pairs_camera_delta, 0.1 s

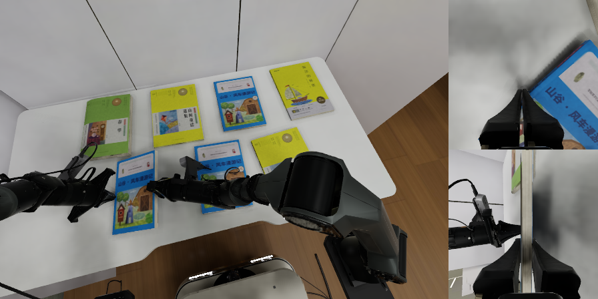R -202 106 607, -91 0 41, 39 29 87, 12. L -342 140 641, 21 26 94, 59 -80 8, 0. Camera 664, 0 -40 -92

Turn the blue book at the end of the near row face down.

R: position x=-4 y=-6 z=-12 rotation rx=+2.6 ry=-2.5 rz=-0.3 grip=-12 | L: position x=-9 y=-4 z=-6 rotation rx=+0.4 ry=-0.5 rz=-2.8 grip=+1
